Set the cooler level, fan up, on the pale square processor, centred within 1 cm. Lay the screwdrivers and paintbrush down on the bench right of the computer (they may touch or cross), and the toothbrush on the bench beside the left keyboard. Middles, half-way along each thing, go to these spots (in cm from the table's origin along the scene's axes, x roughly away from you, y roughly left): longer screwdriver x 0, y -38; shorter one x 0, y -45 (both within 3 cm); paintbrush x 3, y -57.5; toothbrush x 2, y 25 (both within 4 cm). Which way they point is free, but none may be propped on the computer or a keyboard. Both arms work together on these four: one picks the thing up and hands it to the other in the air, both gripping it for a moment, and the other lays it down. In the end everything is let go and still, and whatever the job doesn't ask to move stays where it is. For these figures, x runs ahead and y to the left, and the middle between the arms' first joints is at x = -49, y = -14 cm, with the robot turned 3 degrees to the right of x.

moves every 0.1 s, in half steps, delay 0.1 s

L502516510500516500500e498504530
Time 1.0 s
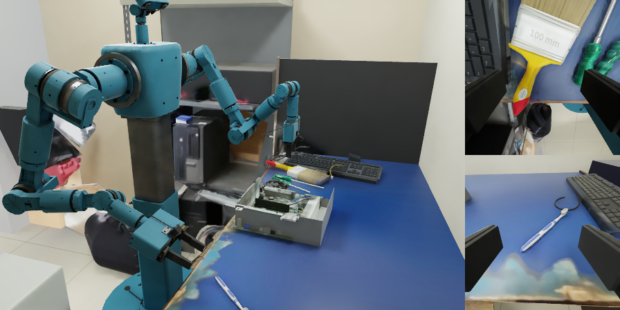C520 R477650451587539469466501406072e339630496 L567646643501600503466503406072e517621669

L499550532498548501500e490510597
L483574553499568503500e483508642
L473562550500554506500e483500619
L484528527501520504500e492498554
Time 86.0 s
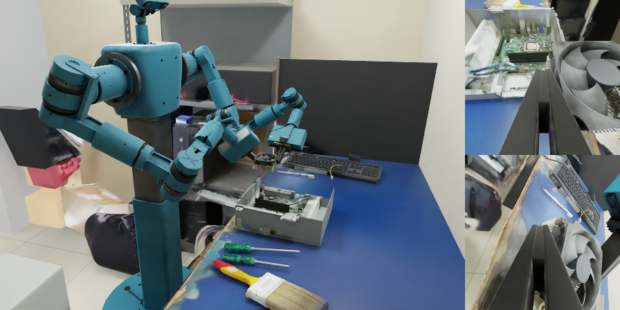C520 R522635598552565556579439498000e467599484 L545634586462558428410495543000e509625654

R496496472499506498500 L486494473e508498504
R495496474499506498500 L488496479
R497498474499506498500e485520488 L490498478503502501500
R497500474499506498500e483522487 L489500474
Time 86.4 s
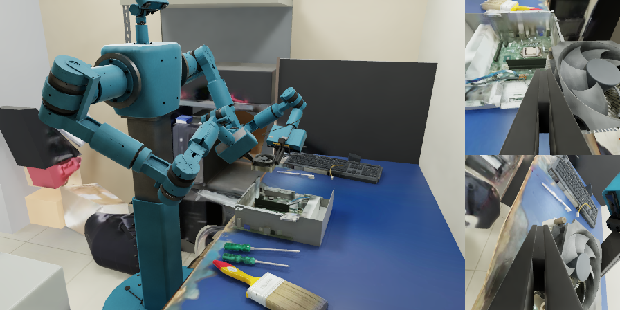C520 R520634593555565553578438495000e466601481 L543633581462559429410495544000e509624653

R496500472499506498500 L490500472501504502500
R498500471499506498500 L490500472e510496505
R498500471500508500500 L489498474502504499500e510496509
R497500474500506500500 L489502481
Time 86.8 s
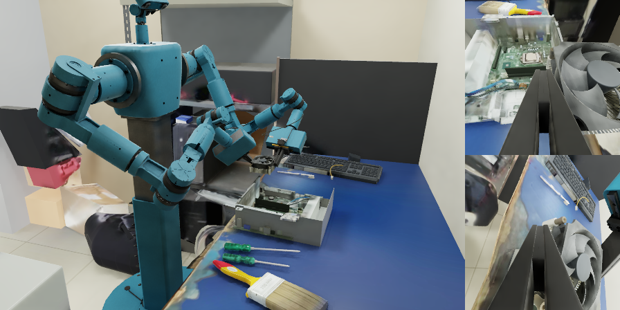C520 R519634588557564551577437492000e463605478 L541633575460559430411494546000e510623651

R497500475499506498500 L491500476
R500502470499506498500 L490500474503502501500
R498502471500506500500 L490502472e511494502
R497502469500506500500 L492502471503502501500e513494508
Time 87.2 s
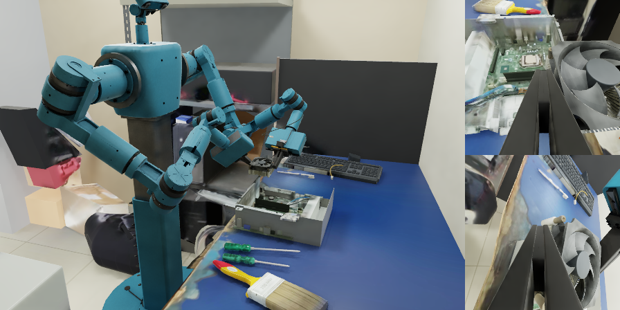C520 R518634583559564549577437489000e461606475 L539633569459560431412494547000e511622650

R498502471500506500500 L489502476
R499502473500506500500 L492500477500504500500
R501502472500506500500e499494479 L493502475
R502502470500506500500e500492477 L494502472502500499500
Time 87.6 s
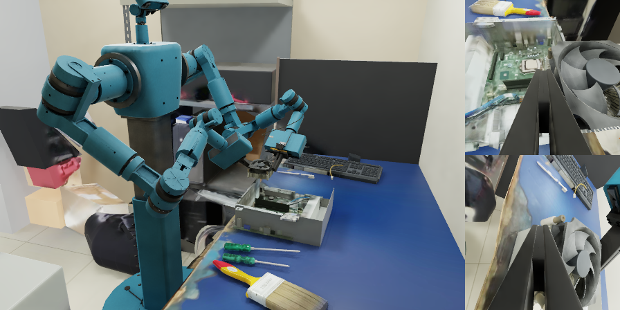C520 R517634578561564547577437486000e459608472 L538633564458561433413494548000e513621649

R504500469500504500500 L494500472e514492503
R502500470501506502500 L494500472e518490508
R501502468501506502500 L495502474504502501500
R502502471 L494502477
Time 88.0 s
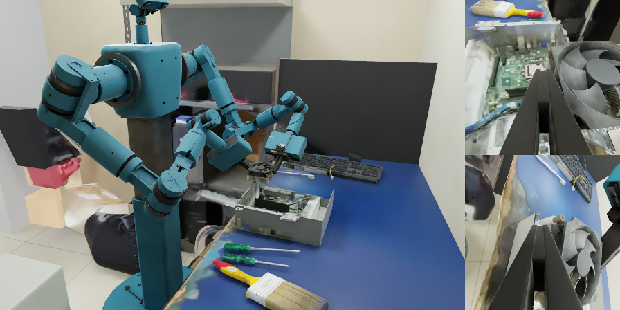C520 R516635572562565545577439482000e458607467 L538634558459562433413494548000e515620649

R504502471501504502500 L497502475502498499500
R506502468 L499502473e510494503
R506500468499504504500 L499500473502498499500e515492507
R505500466499504504500 L500502477502496499500
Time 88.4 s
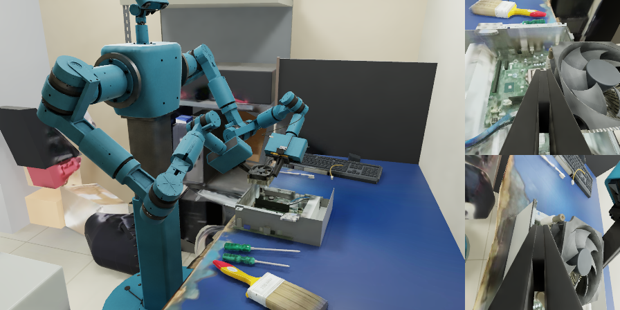C520 R516635566561566544578440480000e456607463 L538634553460563434412494547000e516618646

R506500468501504504500 L499502475502496499500
R506502470 L498502477
R509502471499500504500 L500502477502498499500e511490502
R508502469499500509500 L504504475502496499500e515490507
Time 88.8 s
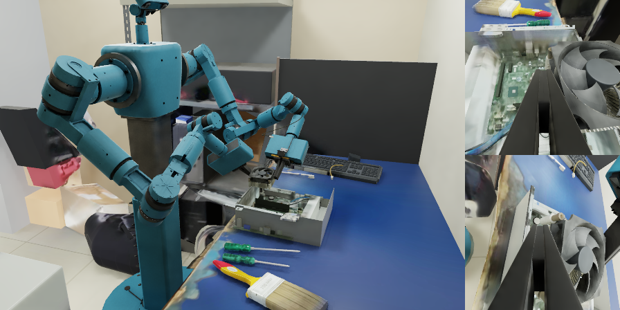C520 R517635561560567543580443478000e455607458 L538634548463564433411494544000e517616645

R509502467499502509500e492500484 L504506477504494499500
R510504469499500509500e489506487 L502506476504494499500
R509504471499500509500 L502504476501496497500
R509502478 L500502483e513492506
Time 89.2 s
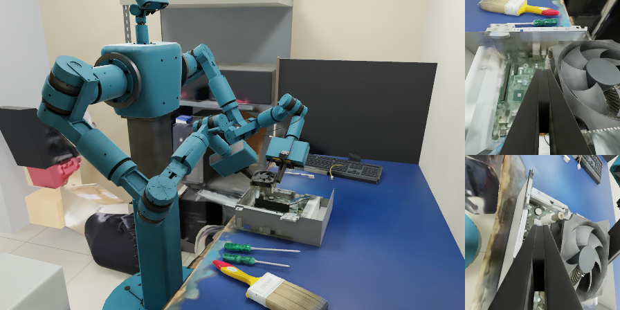C520 R518636555555572543584449479000e454605455 L540636543466566433409495541000e518615644

R509504478498500507500 L501506485502496499500e516490509
R508508474497498514500 L505510483504494501500
R511508471495498517500e504496499 L503510478502494499500
R508504480497500510500e496510508 L499506485
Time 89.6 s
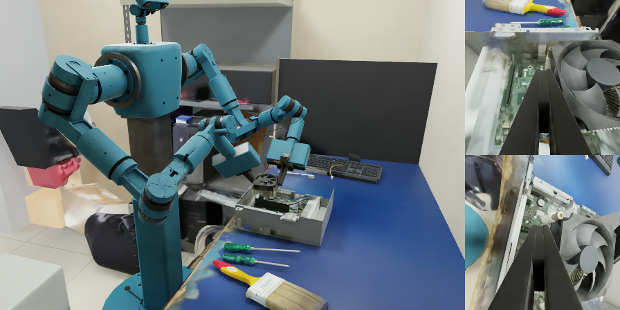C520 R519638550548577542588456481000e455603453 L541637539470567433407495537000e520613644

R506508487497500510500 L498512488503498501500e512492504
R506516481493498515500 L500518483504498501500e515488505
R508514482495498515500 L500518487
R508516487496498512500e504506516 L498518490502498499500
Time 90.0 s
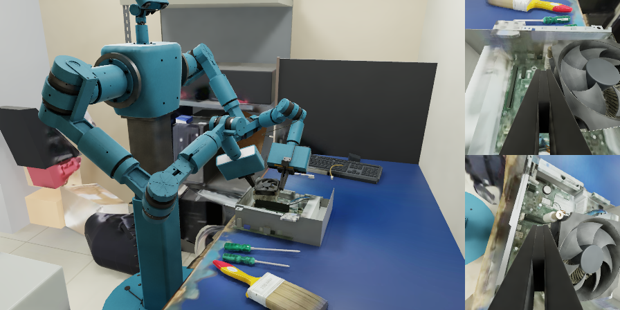C520 R519641546539583540592465483000e456603454 L542640535472569433406496535000e521612644

R506520487495498510500e500514519 L499522492
R504520492497500510500 L497524492
R504518492496500508500 L497522492503498501500e510496509
R504516492496498508500 L496518495e512494510
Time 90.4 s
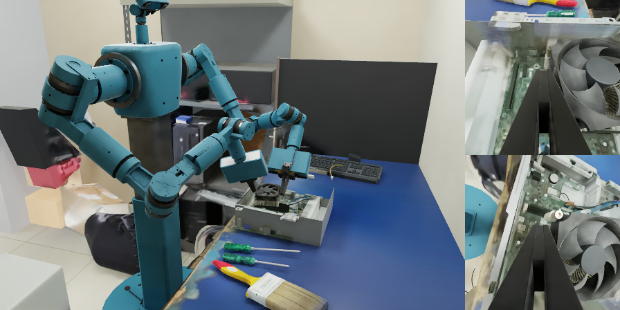C520 R520645544532587538595471485000e457603456 L543644534473569433406496534000e520613643

R504516494498498505500 L497516499
R505514496e493518517 L497516497
R503514497498500501500e492522518 L496516499
R502512499 L496512499
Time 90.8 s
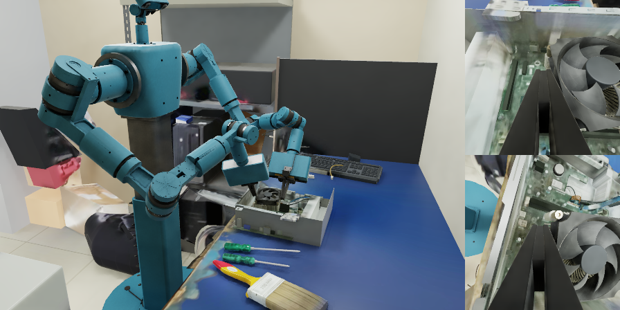C520 R520648543528589536596475486000e457605458 L543648533474570434406496533000e522612644

R504510499499500503500 L495512498e510496509
R503510497 L497510497e512494510
R503508497 L498510501
R503508497 L496508499
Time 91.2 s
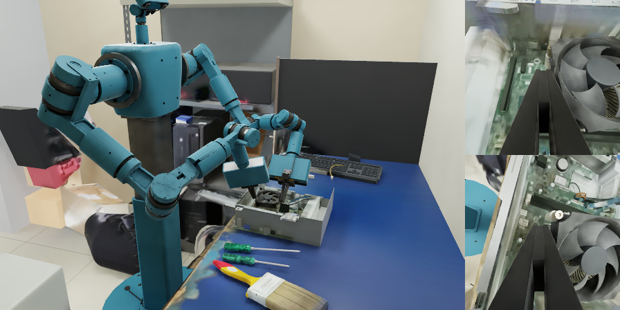C520 R520651543527590536596477486000e456606460 L543650533474570434406496533000e523612645

R502506499498500501500e497512514 L496508499
R503506497e497512514 L496508499
R502504499 L496506499
R502504499 L497506499e509494507
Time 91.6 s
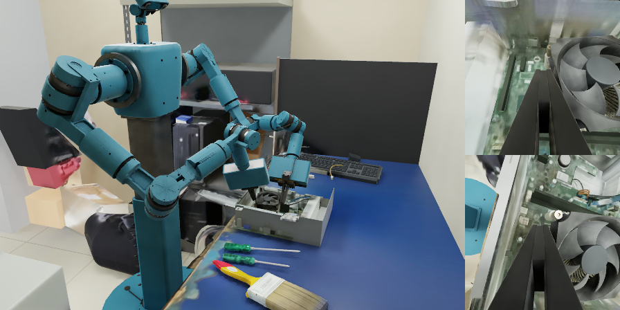C520 R520652543526590535596478486000e455608461 L543652533474570434406496533000e523612645

R504504499498498501500 L497506499e512494509
R503504497 L496506501
R503504497 L496504499
R503504497 L497504499
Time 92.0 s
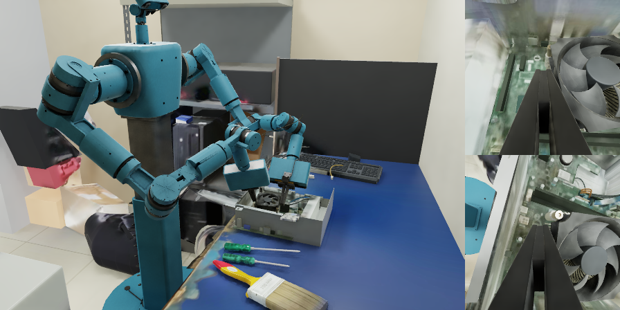C520 R520653543525590535597478487000e455608462 L543653533474570434406496533000e524611646

R503504497e495510510 L497506499
R503504497e495510510 L496506499
R503504501501500502500 L496504499
R502504499 L496504499e509494507
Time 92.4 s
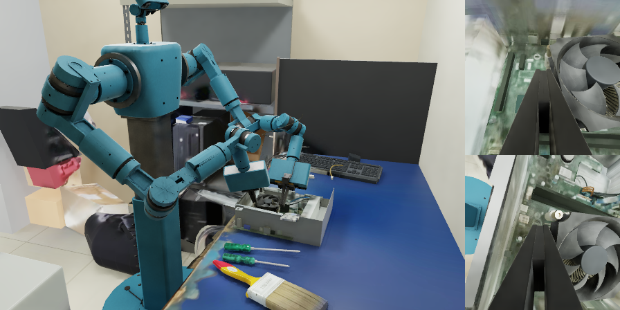C520 R520654542525590535597479487000e455609463 L543654533474570434406496533000e524611646

R503504497 L496504499e509494507
R503504497 L498506501
hold
L496500499
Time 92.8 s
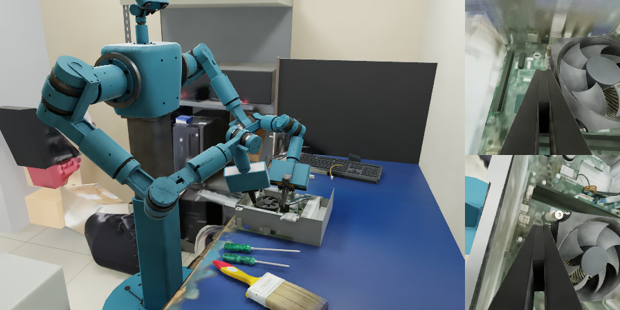C520 R520655542524591535597479487000e455609463 L543655533473570434406496533000e524611647

L496500499
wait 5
R502504499492500501500 L496504501494500502500
R500510500486500503500 L494510502489500504500
R499510503487500505500 L492514503488498507500
R499512504487500505500 L492512503488498507500
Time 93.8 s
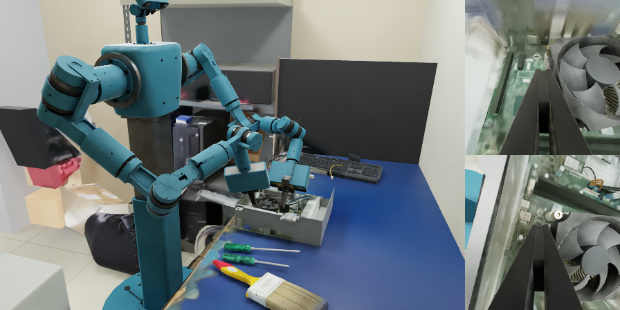C520 R520657542522593529597480488000e457608465 L543656533473566430406496533000e523613649

R503512503492500501500 L492514503493500505500
R503512501 L494516502
R502506499 L496508499
L496502499
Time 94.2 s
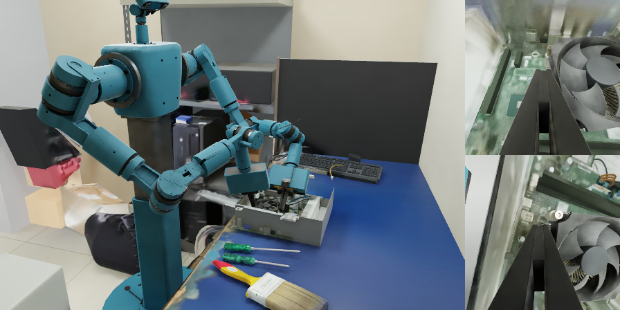C520 R520659543521595525598481489000e458607468 L542659533472562427406496533000e521615651

R496500499 L504500499
R490500502 L511500496
R488500502 L511500494
R489500504 L509502495
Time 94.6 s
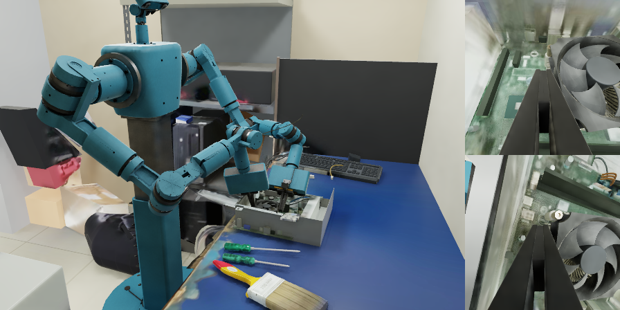C520 R519659543522594524597480489000e458607468 L542659533470562427406495534000e521614650

R492458495 L508458505
R495416485 L507414514
R494398466500500500536e518470481 L514400533499500498536
R489400451500500500536e512474474 L518402549499500498536
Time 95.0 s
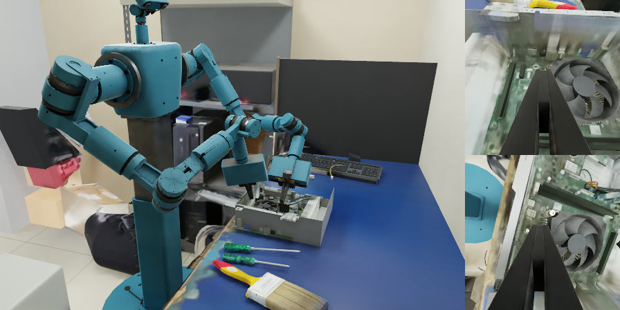C520 R517648540522595524597480488004e460604465 L543647534469562427406494534004e525612651

R485406442501500497540 L522408560499500498540
R483408436501500497540 L521410565499500498540
R492448460500500500532 L514448540500500500532
R500486489500500500516e500500500 L506486511500500500517
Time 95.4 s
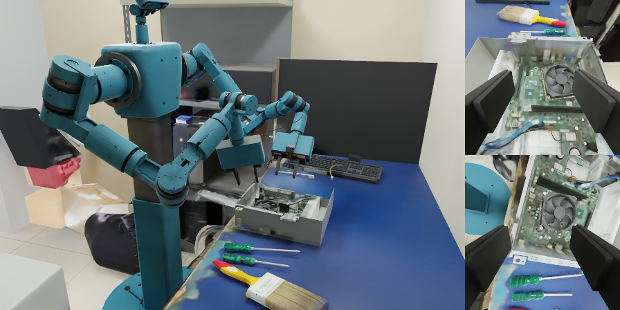C520 R514629529522594524597480488062e462598459 L547629546470562427406495534062e530607660

Re498508507
hold
hold
hold
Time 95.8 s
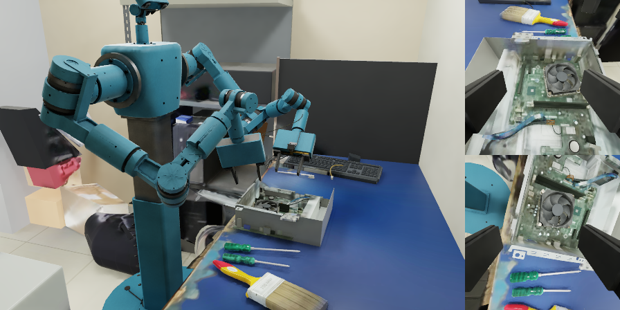C520 R514628528522594524597480488072e462598458 L548628547470562427406495534072e531606662

hold
hold
hold
hold
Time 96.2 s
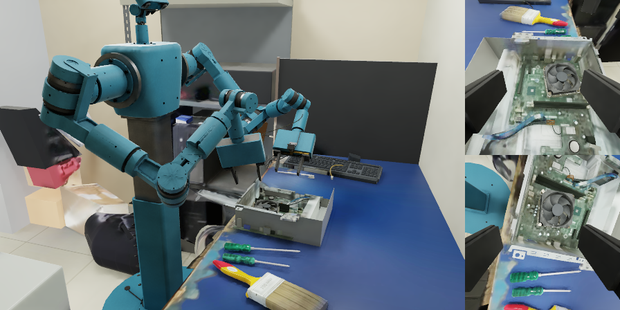C520 R514628528522594524597480488072e462598458 L548628547470562427406495534072e531606662

hold
hold
hold
hold
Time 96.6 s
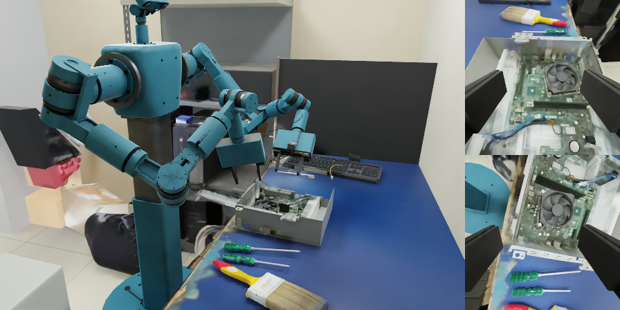C520 R514628528522594524597480488072e462598458 L548628547470562427406495534072e531606662

hold
hold
hold
hold
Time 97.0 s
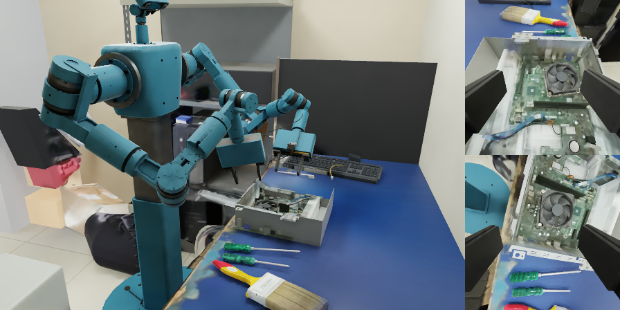C520 R514628528522594524597480488072e462598458 L548628547470562427406495534072e531606662

done
